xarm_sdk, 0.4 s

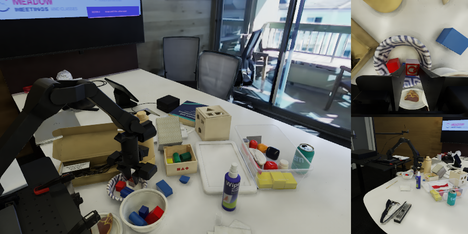R 406 50 61, -4 0 -100, 34 -94 -1, 24. Camera 126 -509 638, 59 66 -46, 74 -67 -1
arm.set_servo_cartesian([406.5, 50.0, 60.7, -179.5, 2.1, 19.8])
arm.set_gripper_position(238)

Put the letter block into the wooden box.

arm.set_servo_cartesian([401.1, 40.0, 79.7, -179.5, 2.1, 19.9])
arm.set_gripper_position(180)
